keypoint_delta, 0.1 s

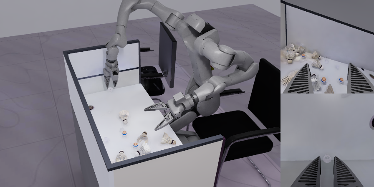R -201 1162 1794, -9 96 25, -94 0 -34, 42. L 56 1034 1272, -90 33 -29, -39 -31 87, 119. Camera 1231, 0 56 83, 100 0 0

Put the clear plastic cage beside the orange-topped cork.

R497499508502500504493499501 L500500500502502497498499504
